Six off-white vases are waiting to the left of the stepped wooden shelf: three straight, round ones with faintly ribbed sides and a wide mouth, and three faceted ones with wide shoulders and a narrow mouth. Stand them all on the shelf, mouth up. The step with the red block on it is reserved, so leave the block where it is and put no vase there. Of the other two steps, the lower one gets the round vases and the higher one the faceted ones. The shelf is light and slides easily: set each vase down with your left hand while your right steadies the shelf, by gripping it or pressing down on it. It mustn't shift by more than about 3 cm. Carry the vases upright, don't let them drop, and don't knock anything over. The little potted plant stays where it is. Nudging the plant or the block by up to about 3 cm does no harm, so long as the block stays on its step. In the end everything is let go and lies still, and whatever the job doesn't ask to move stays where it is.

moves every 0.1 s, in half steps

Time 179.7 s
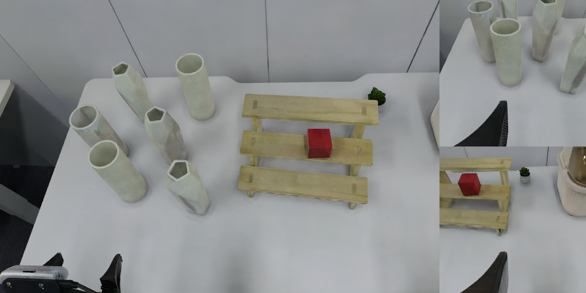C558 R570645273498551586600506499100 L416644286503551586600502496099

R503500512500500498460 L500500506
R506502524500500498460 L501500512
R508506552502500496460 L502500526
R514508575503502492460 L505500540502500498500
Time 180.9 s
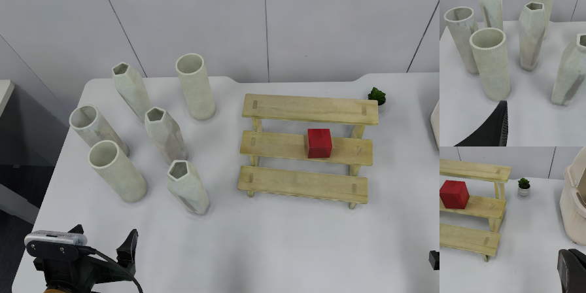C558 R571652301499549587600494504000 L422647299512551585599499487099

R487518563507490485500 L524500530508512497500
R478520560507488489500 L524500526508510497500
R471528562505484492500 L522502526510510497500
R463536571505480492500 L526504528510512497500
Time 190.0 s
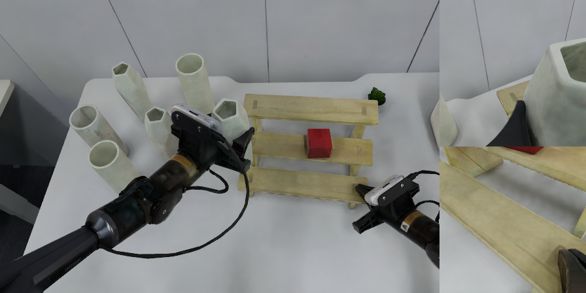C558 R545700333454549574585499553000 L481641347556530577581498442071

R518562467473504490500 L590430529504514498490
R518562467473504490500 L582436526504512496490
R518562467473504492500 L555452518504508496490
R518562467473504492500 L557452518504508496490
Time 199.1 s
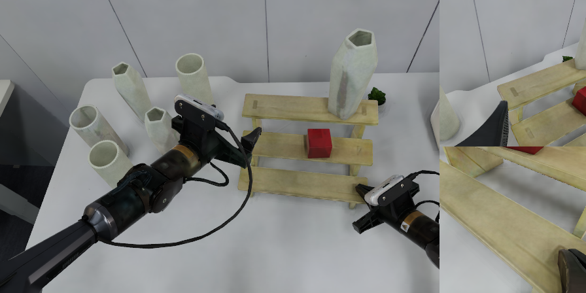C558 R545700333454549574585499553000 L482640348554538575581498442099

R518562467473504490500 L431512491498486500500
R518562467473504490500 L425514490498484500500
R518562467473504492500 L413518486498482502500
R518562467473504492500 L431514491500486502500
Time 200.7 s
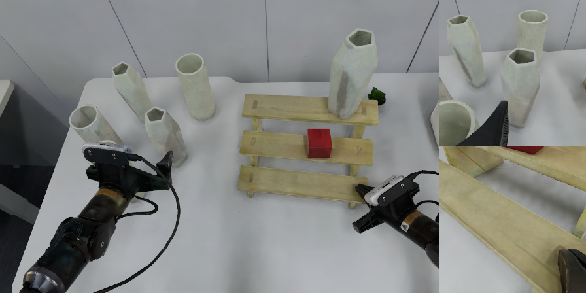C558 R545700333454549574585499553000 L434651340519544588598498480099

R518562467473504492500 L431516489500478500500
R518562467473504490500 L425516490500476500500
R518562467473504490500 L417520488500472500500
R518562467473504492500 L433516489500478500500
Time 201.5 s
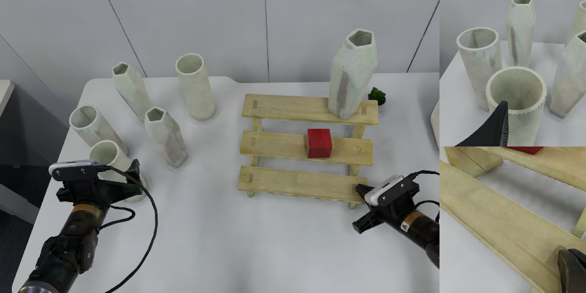C558 R545700333454549574585499553000 L414656337498544590600498503099

R518562467473504492500 L464510495500488502500
R518562467473504490500 L470510496500490500500
R518562467473504490500 L480510498498492500500
R518562467473504492500 L484510497498494500500
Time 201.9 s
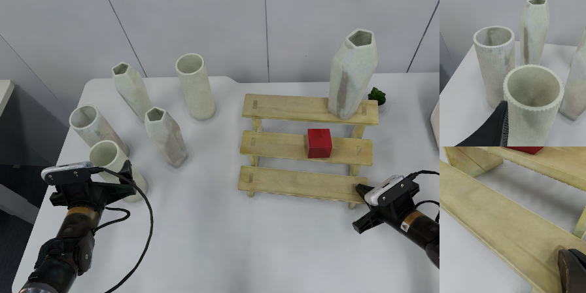C558 R545700333454549574585499553000 L409656336492543590600498509099

R518562467473504492500 L482512497498494500500
R520562466473504490500 L478514498498492500500
R518562467473504490500 L478514498498492500500
R518562467473504492500 L484512499
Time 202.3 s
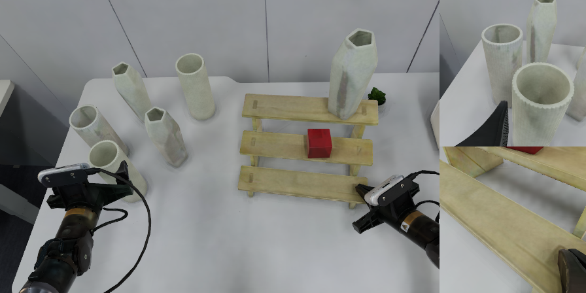C558 R545700333454549574585499553000 L407657336489543590599498513099

R518562467473504492500 L488510499
R518562467473504490500 L492508499
R518562467473504490500 L494508498
R518562467473504492500 L496508498
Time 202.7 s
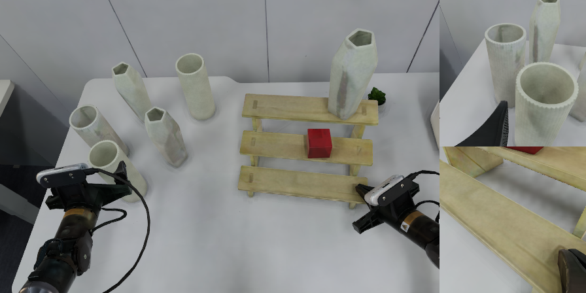C558 R545700333454549574585499553000 L406657336488543590599498514099

R518562467473504492500 L496508498
R518562467473504490500 L496508500
R518562467473504490500 L496508500
R518562467473504492500 L496506500
R518562467473504492500 L496506498
R518562467473504490500 L496508498
R518562467473504490500 L496508498
R518562467473504492500 L496506500
R518562467473504492500 L496506500
R518562467473504490500 L496506500
R518562467473504490500 L496506500
R518562467473504492500 L496506500
R518562467473504492500 L496506500
R518562467473504490500 L496506500
R518562467473504490500 L498504500
R518562467473504492500
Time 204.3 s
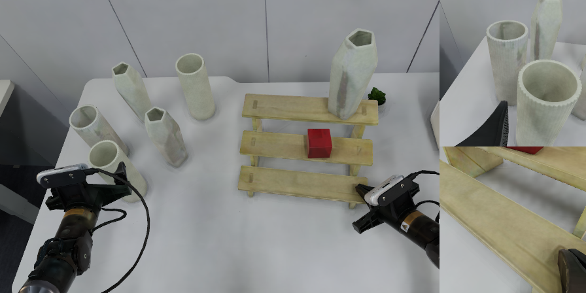C558 R545700333454549574585499553000 L405658336488543589599498514099

R518562467473504492500
R518562467473504490500
R520562466473504490500 L494506502
R520562466473504490500 L490510505500496500500
R518562467473504492500 L491522517
R518562467473504492500 L496532526500500500500
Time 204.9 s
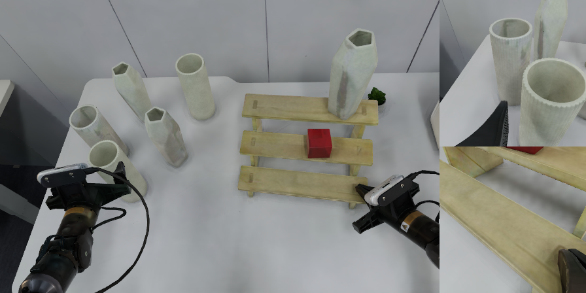C558 R545700333454549574585499553000 L404661338487544589599498516099

R518562467473504490500 L497544544
R518562467473504490500 L500548556
R518562467473504492500 L498544560
R520562466473504492500 L497532562
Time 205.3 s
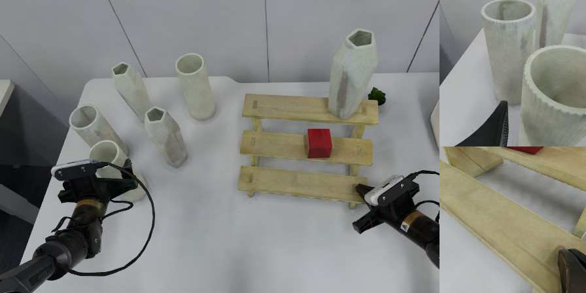C558 R545700333454549574585499553000 L403670345487546588599498515099

R520562466473504490500 L496516550506502502500
R518562467473504490500 L499508536
R518562467473504492500 L500500522
R518562467473504492500 L501494514
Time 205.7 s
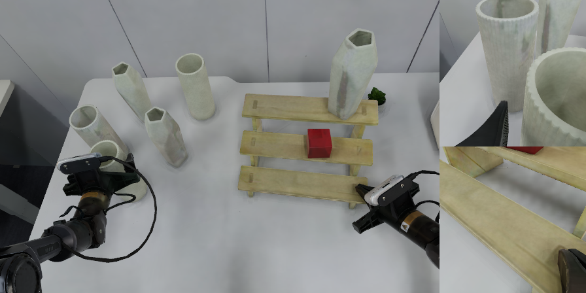C558 R545700333454549574585499553000 L403673350487545588599498515099

R518562467473504490500 L501492510502500500460
R518562467473504490500 L501492508502500500460
R518562467473504492500 L502492506502500500460
R518562467473504492500 L502494506502502500460
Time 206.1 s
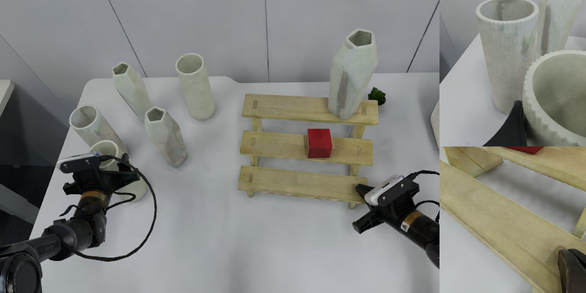C558 R545700333454549574585499553000 L402673350487544589599498515074

R520562466473504490500 L502494506502502500460
R518562467473504490500 L502494506502502500460
R518562467473504490500 L502482506
R518562467473504492500 L503470508504500500490
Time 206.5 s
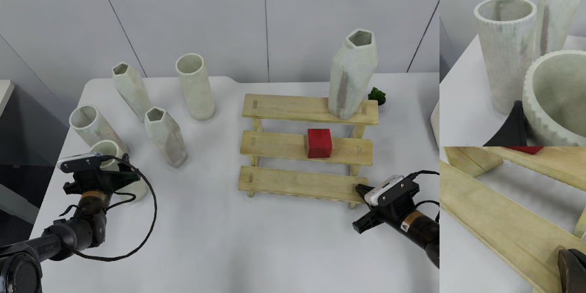C558 R545700333454549574585499553000 L403673350488545589599498514074

R518562467473504492500 L509444509508502501490
R518562467473504490500 L513418513514504501490
R518562467473504490500 L541404509514512501490
R520562466473504492500 L564404503512518501490
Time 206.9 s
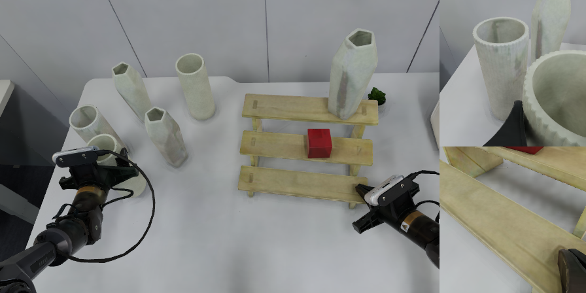C558 R545700333454549574585499553000 L406665350490543590599499511074

R518562467473504492500 L584424496510524499490
R518562467473504490500 L590440491508528499490
R518562467473504490500 L589448489508528499490
R518562467473504492500 L564456495508520499490
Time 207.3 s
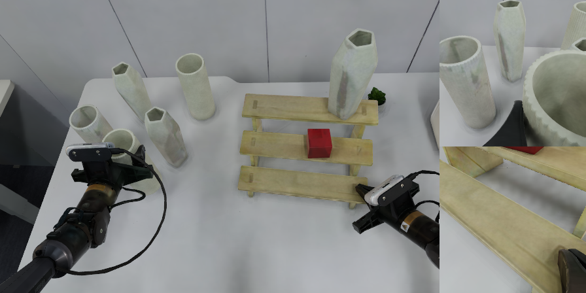C558 R545700333454549574585499553000 L418660348502543590600498499074

R518562467473504492500 L566458495508520499490
R518562467473504490500 L574456494508522499490
R518562467473504490500 L588452491508528499490
R518562467473504492500 L564454495508520499490
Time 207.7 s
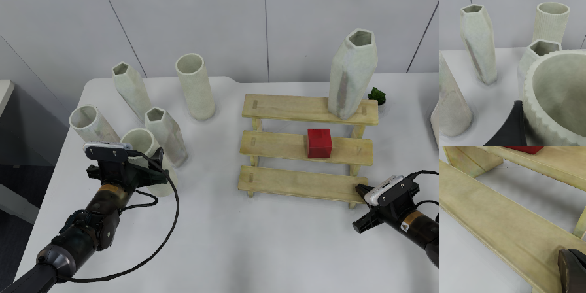C558 R545700333454549574585499553000 L430657346515544589599498485074

R518562467473504492500 L564456495508520497490
R518562467473504490500 L574456492510524497490
R518562467473504490500 L589454489510528497490
R518562467473504492500 L568456495510520497490
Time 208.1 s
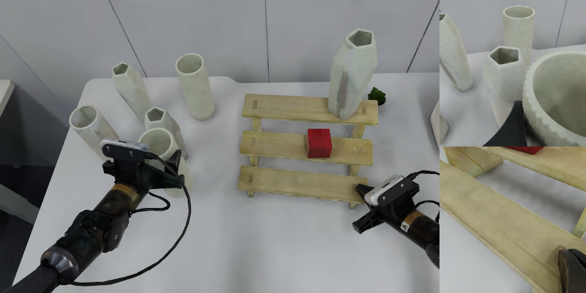C558 R545700333454549574585499553000 L442655344526544586596499472074

R518562467473504492500 L568456493510520497490
R518562467473504490500 L574458492508522495490
R518562467473504490500 L589456489508526495490
R518562467473504492500 L568460493508520495490
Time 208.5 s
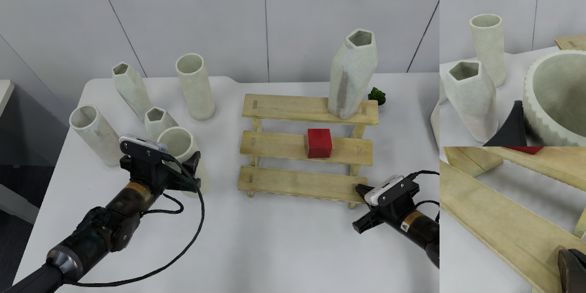C558 R545700333454549574585499553000 L453653341536543583592498461074

R518562467473504492500 L570464493508520497490
R518562467473504490500 L576470492506522498490
R518562467473504490500 L591468489506526498490
R518562467473504492500 L568468493506518496490
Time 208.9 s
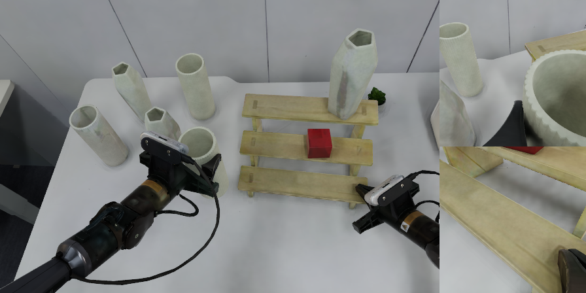C558 R545700333454549574585499553000 L464652339546543578587498450074

R518562467473504492500 L570468493506518496490
R518562467473504490500 L578470492506520496490
R518562467473504490500 L593470489506524496490
R518562467473504492500 L570470493506518496490
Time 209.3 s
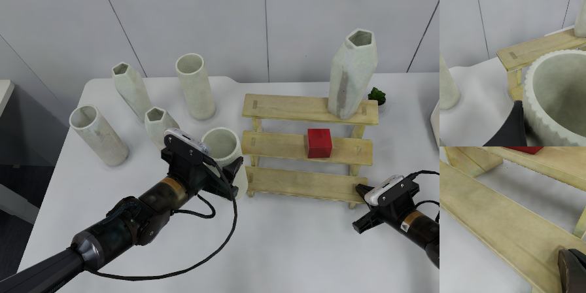C558 R545700333454549574585499553000 L476651337554543572581498441074

R518562467473504492500 L570470493506518496490
R518562467473504490500 L577470490506518496490
R518562467473504490500 L593470487506522496490
R518562467473504492500 L572470491506516496490
